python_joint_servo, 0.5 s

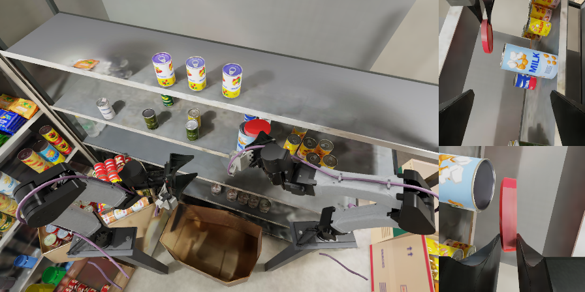R joints 63 69 43 5 42 -76, 277 -169 555, 91 30 -27, 25 9 96, 16. L joints -47 87 16 73 38 74, 196 73 487, 8 -100 3, -25 -5 -97, 87. Camera -187 -7 1199, 55 -2 -83, -3 -100 0
right.servo_j([1.096, 1.199, 0.743, 0.086, 0.742, -1.324])
right.gripper.move(0.016)
left.servo_j([-0.824, 1.522, 0.285, 1.279, 0.664, 1.285])
left.gripper.move(0.087)

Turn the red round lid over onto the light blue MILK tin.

right.servo_j([0.998, 1.312, 0.744, 0.228, 0.618, -1.383])
right.gripper.move(0.000)
